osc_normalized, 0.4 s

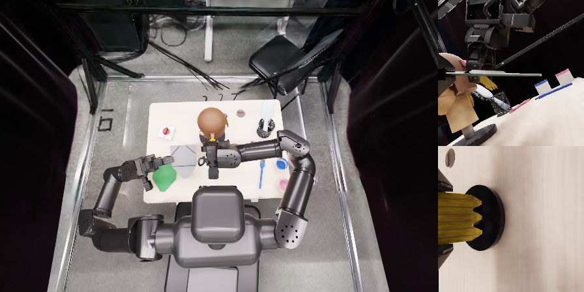R 433 6 144, 54 0 -84, -1 100 0, 57. L 367 216 128, 18 -98 8, 47 1 -88, 2. Camera 25 1 1270, 33 -2 -94, -4 -100 1

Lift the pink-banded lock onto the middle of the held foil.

[-0.154, -0.002, 0.131, -0.009, 0.492, -0.004, -0.01, 0.022, -0.010, 0.004, 0.001, -0.006, -0.026, 1.00]
